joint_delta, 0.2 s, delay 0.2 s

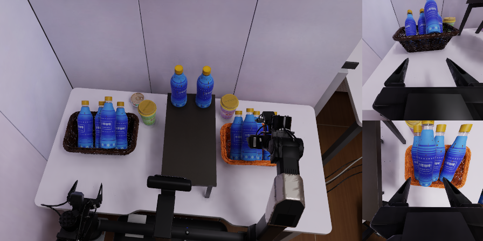R joints 0 92 -95 60 13 -6, 323 -302 221, 55 18 -81, 15 -98 -11, 78. L joints -3 2 3 0 3 2, 130 333 97, 100 0 -10, -1 -100 -7, 94. Camera -231 -58 1262, 50 4 -86, 9 -100 0

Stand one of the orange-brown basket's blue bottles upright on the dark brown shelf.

R531550636327481524499
